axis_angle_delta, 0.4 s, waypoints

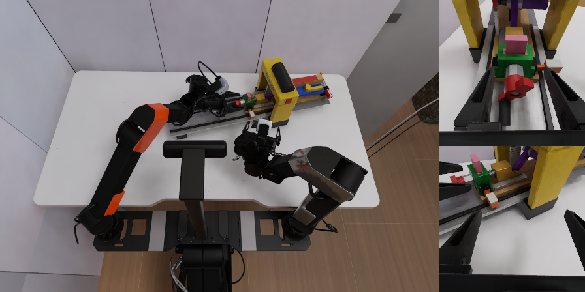R 295 -208 123, 92 -27 -29, -27 -96 3, 96. L 420 -133 100, 23 -94 -26, -97 -25 4, 58. Camera -178 -37 896, 46 -2 -89, -1 -100 2

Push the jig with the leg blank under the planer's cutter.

right position: -1.8 0.0 2.3; rotation: 0.73 -0.50 0.46 1.4; gripper: 9.7
left position: -2.3 3.8 4.7; rotation: -0.72 -0.69 -0.05 1.4; gripper: 9.7
